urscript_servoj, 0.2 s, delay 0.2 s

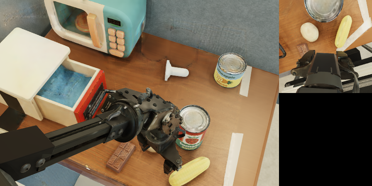R joints -19 -5 42 -1 48 1, 216 -82 73, 2 -1 -100, -34 -94 0, 48. Camera 8 -147 593, 50 25 -83, 44 -90 0
servoj([-0.3273, -0.0806, 0.7334, -0.0242, 0.8330, 0.0128])
rq_move(6)

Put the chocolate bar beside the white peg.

servoj([-0.1491, -0.1483, 0.8040, -0.0267, 0.8330, 0.0600])
rq_move(0)
